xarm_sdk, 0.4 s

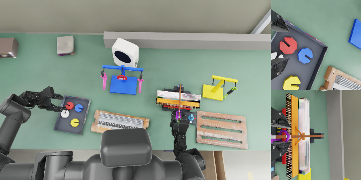R 349 -293 109, 90 -10 -43, -11 -99 0, 33. L 404 397 71, 18 -53 -83, -95 -31 0, 60. Camera 0 -30 1278, 38 -1 -92, 1 -100 1
right.set_servo_cartesian([348.8, -293.3, 109.2, -180.0, -64.2, -6.3])
right.set_gripper_position(262)
left.set_servo_cartesian([404.0, 397.2, 71.0, -179.8, -34.2, -71.9])
left.set_gripper_position(473)

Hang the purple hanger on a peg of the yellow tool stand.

right.set_servo_cartesian([335.3, -292.0, 120.3, -179.9, -64.4, -6.4])
right.set_gripper_position(0)
left.set_servo_cartesian([403.9, 397.2, 70.9, -179.8, -34.3, -71.9])
left.set_gripper_position(482)
